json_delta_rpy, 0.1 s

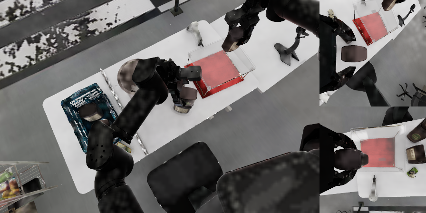R 508 -553 214, 1 0 -100, 99 -14 1, 65. L 391 -158 204, -33 -37 -87, -75 66 0, 97. Camera 208 104 956, 25 -16 -95, -54 -84 0

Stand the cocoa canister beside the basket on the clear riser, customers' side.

{"right": {"position": {"x": 0.0, "y": -0.5, "z": -1.3}, "grip": 0.52}, "left": {"position": {"x": -0.7, "y": -1.6, "z": -3.9}, "rotation": {"roll": -0.1, "pitch": -0.1, "yaw": 0.1}}}
